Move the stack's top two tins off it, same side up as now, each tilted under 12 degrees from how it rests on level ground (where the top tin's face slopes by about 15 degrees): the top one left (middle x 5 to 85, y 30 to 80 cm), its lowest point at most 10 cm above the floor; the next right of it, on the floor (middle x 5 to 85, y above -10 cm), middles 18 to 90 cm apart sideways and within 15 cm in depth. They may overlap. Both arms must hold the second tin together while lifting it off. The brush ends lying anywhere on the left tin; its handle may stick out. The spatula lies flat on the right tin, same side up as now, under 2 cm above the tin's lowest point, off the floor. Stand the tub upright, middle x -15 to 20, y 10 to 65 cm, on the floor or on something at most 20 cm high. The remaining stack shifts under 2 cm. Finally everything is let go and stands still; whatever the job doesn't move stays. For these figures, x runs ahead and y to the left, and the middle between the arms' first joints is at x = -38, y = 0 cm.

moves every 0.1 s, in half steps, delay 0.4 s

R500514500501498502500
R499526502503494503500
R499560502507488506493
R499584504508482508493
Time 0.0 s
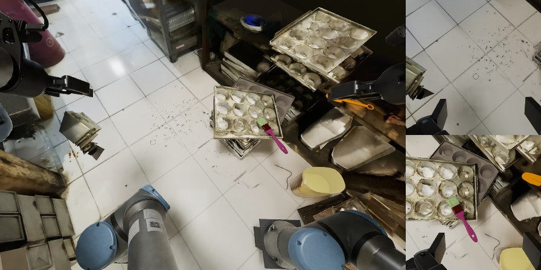C563 R589591321503588547600498499087 L409591326502589546600499498088

R499620504511476513486
R499636504512472516493
R499650504514470516486
R497650503512468516493
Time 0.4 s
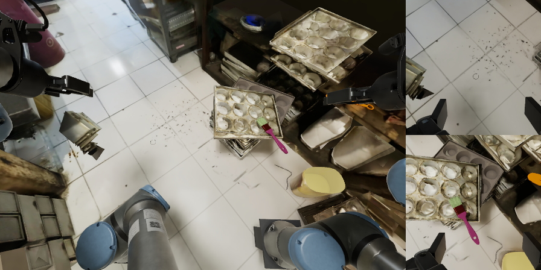C563 R589597321498587549600500504083 L409591326502589546600499498088

R496650505512468516486
R499648504512470516492
R498646506515472514486
R496644505513472514493
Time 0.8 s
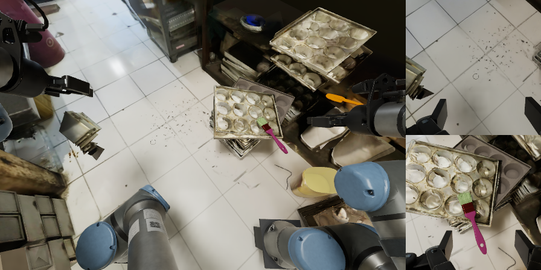C563 R588622322481582554597509521069 L409591326502589546600499498088

R490632507511476511490
R487620509507482510500
R482592512505490505500
R484572514501494502500
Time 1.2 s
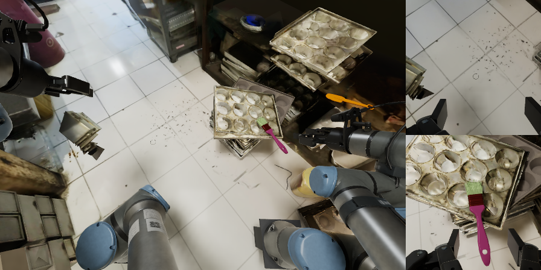C563 R588651323461574555589516543051 L409591326502589546600499498088

R485544510
R490530507
R495512503
R498506501
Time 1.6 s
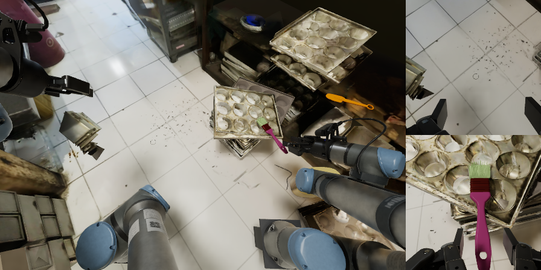C563 R585668325453570554585518550048 L409591326502589546600499498088

hold
hold
R500504500
R499508502
